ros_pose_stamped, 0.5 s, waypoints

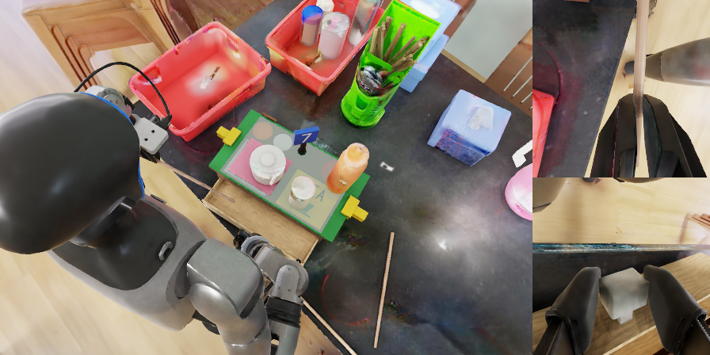R 83 -96 38, 10 45 -89, 14 88 46, 31. L 154 144 138, -10 -38 -92, -99 8 7, 5. Camera -4 -202 809, 31 15 -94, 43 -90 -1
right_pose: {position: {x: 0.0828, y: -0.0960, z: 0.0384}, orientation: {x: 0.080, y: 0.968, z: 0.235, w: 0.033}}
right_gripper: {position: 0.0306}
left_pose: {position: {x: 0.1543, y: 0.1441, z: 0.1381}, orientation: {x: 0.669, y: -0.715, z: 0.107, w: 0.170}}
left_gripper: {position: 0.0055}

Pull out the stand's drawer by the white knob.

right_gripper: {position: 0.0079}
left_pose: {position: {x: 0.1505, y: 0.0620, z: 0.1889}, orientation: {x: 0.680, y: -0.690, z: 0.071, w: 0.238}}
left_gripper: {position: 0.0000}
